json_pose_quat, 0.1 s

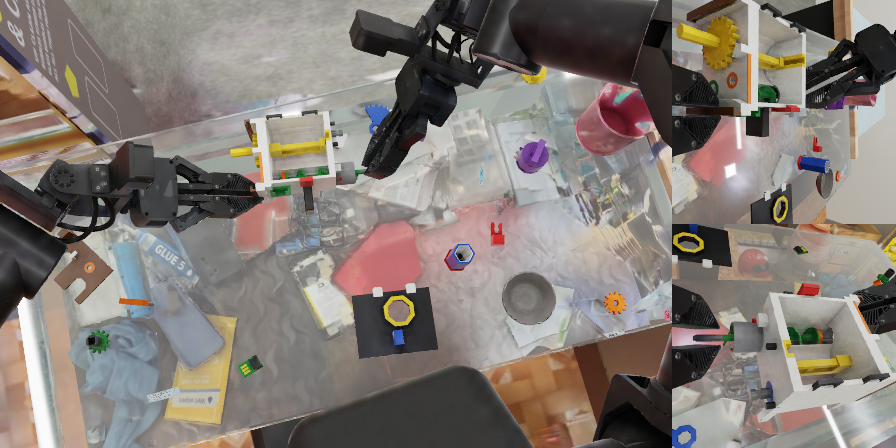R 415 -94 60, -39 54 -75, 84 -11 -53, 14. L 412 84 63, -12 -86 -50, -99 14 0, 7. Camera 167 23 961, 20 -5 -98, -24 -97 0
{"right": {"position": [0.415, -0.094, 0.060], "rotation": [0.357, -0.746, -0.562, -0.006], "gripper": 0.014}, "left": {"position": [0.412, 0.084, 0.063], "rotation": [0.377, 0.568, -0.653, 0.330], "gripper": 0.007}}

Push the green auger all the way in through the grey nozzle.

{"right": {"position": [0.415, -0.100, 0.060], "rotation": [0.356, -0.745, -0.563, -0.007], "gripper": 0.022}, "left": {"gripper": 0.000}}
